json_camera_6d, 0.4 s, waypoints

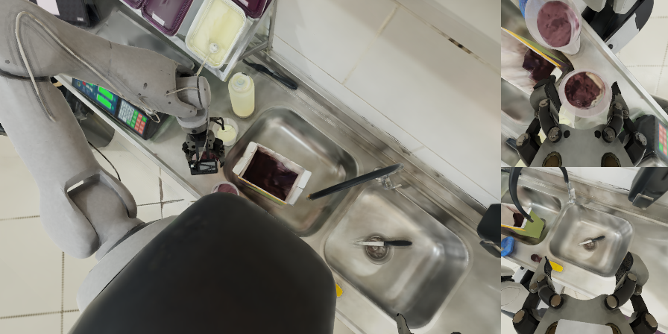R 407 358 643, 24 -67 70, 95 29 -5, 121. L -131 -14 836, 8 64 76, -99 11 2, 88. Camera 936, 0 -17 -99
{"right": {"position": [0.407, 0.358, 0.643], "rotation": [0.171, -0.680, -0.713, 0.955, 0.293, -0.050], "gripper": 0.121}, "left": {"position": [-0.131, -0.014, 0.836], "rotation": [0.072, 0.759, -0.647, -0.994, 0.108, 0.016], "gripper": 0.088}}

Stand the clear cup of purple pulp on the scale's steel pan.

{"right": {"position": [0.407, 0.358, 0.643], "rotation": [0.171, -0.680, -0.713, 0.955, 0.293, -0.050], "gripper": 0.121}, "left": {"position": [-0.158, -0.060, 0.808], "rotation": [0.433, 0.690, -0.579, -0.885, 0.448, -0.128], "gripper": 0.064}}
